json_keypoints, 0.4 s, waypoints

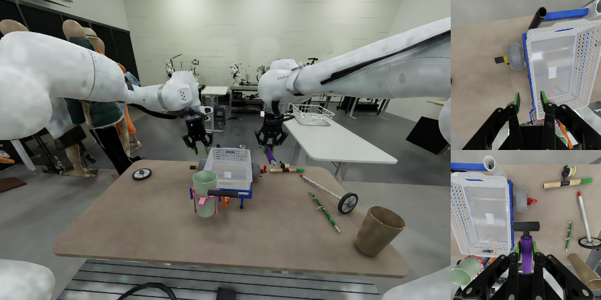R 542 -180 234, -1 2 -100, 5 -100 -2, 26. L 570 115 195, -3 -18 -98, -9 -98 18, 51. Camera -102 -27 571, 88 4 -47, 6 -100 1
{"right": {"points": [543.6, -182.4, 353.7, 541.2, -156.7, 234.2, 543.4, -203.1, 233.2]}, "left": {"points": [574.3, 136.3, 313.3, 567.1, 80.6, 201.5, 573.2, 149.9, 189.0]}}

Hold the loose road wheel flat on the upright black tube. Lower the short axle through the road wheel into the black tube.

{"right": {"points": [561.3, -106.5, 346.0, 557.9, -95.9, 226.1, 558.5, -116.0, 226.0]}, "left": {"points": [584.5, 264.1, 280.9, 563.2, 186.3, 185.4, 585.3, 246.1, 157.2]}}
